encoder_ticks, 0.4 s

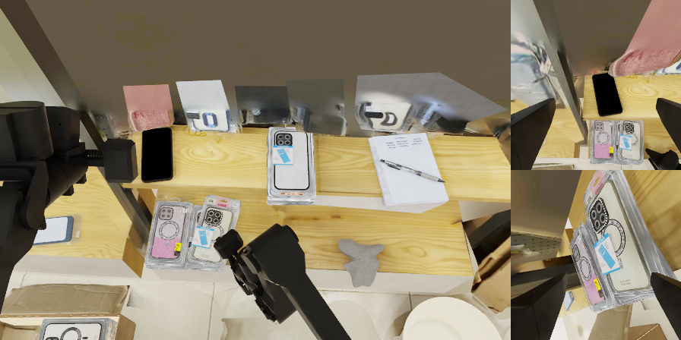R joints 39 157 43 82 -3 87, 323 42 102, 63 57 -53, -38 -37 -85, 72. L joints 0 69 73 -44 1 1, 352 229 543, 77 -1 -64, -2 -100 0, 86. Camera -1 -49 1100, 49 2 -87, 2 -100 -1
2490,3834,2538,2979,2013,3039,72,2053,2837,2881,1552,2057,2062,86

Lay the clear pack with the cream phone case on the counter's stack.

2429,3861,2581,2977,1946,2982,77,2053,2837,2881,1552,2057,2062,86
